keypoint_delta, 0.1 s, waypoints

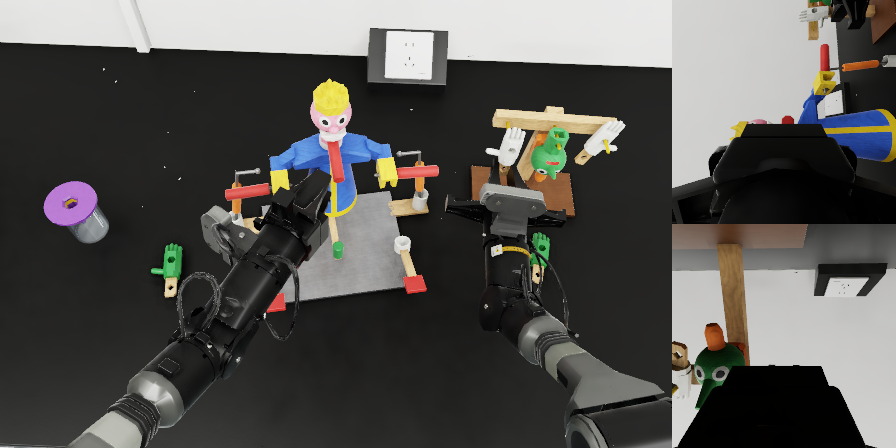R 252 692 480, 15 2 99, -99 0 15, 16. L -13 583 373, 50 0 87, 0 100 1, 30. Camera 824, 1 87 49, 100 -1 0

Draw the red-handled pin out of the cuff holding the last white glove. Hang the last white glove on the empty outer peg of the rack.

R500498504484502502514502497 L500500500499498500500507501
